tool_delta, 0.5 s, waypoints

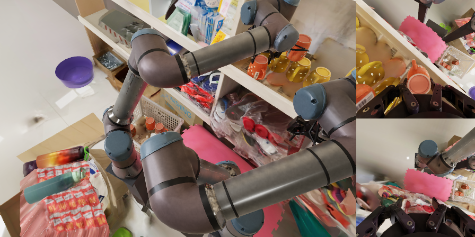R 420 646 339, -1 100 0, -88 0 48, 88. L 370 666 770, 0 100 9, -100 0 7, 65. Camera 1723, 0 82 57, 100 0 0

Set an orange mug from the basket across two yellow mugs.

R500500500 L500500499500493501522
